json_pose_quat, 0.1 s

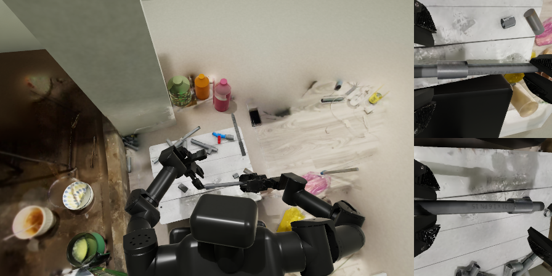R 315 -150 142, 21 58 -79, 97 0 25, 20. L 335 57 165, -43 -46 -77, -88 4 47, 58. Camera 57 43 1509, 37 -2 -93, -9 -100 -1
{"right": {"position": [0.315, -0.150, 0.142], "rotation": [0.127, -0.640, -0.697, -0.299], "gripper": 0.020}, "left": {"position": [0.335, 0.057, 0.165], "rotation": [0.335, 0.694, -0.637, -0.001], "gripper": 0.058}}

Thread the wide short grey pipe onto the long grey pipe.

{"right": {"rotation": [0.127, -0.639, -0.697, -0.298], "gripper": 0.000}, "left": {"position": [0.341, 0.091, 0.157], "rotation": [0.270, 0.648, -0.712, -0.001], "gripper": 0.059}}
